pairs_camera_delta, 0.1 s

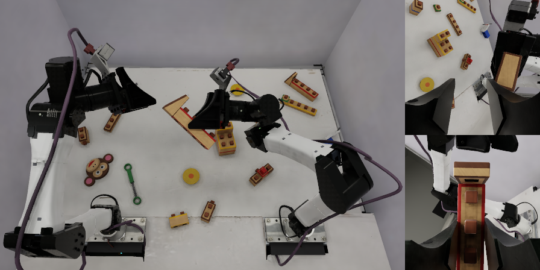R -27 -27 695, -95 0 -30, -30 -4 95, 32. L -150 -89 701, 75 -30 60, 60 -7 -79, 46. Camera 965, 1 -49 -87

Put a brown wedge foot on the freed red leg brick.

R: position x=-1 y=-1 z=+1 rotation rx=-0.4 ry=+0.1 rz=+0.1 grip=-32 | L: position x=-20 y=-3 z=+19 rotation rx=+3.0 ry=-13.4 rz=+0.5 grip=-1
